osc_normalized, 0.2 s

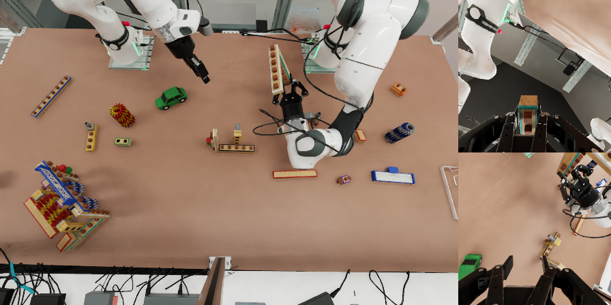R 346 -75 306, 12 37 -92, 77 55 32, 58. L 295 242 236, -97 -14 17, 4 -86 -50, 32. Camera 839 24 935, -32 0 -95, -1 100 0

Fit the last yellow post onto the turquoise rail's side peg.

[0.042, -0.154, -0.059, 0.006, 0.054, -0.144, -0.31, 0.000, 0.000, 0.000, 0.000, 0.000, 0.000, 1.00]
